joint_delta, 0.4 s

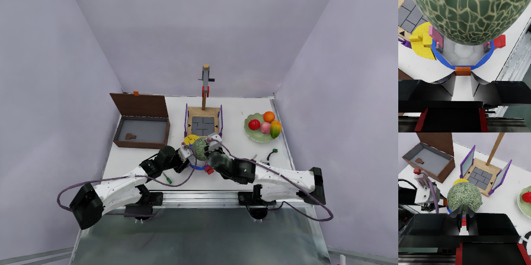R joints 75 65 56 -26 44 24, 184 -31 245, 81 40 -42, 45 -89 3, 9. L joints -47 56 25 -6 10 9, 179 82 98, 41 -70 -59, -86 -50 0, 40. Camera -132 25 973, 50 -2 -87, -1 -100 2

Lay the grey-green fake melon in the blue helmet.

R513510483552509489491 L500500500500500500460
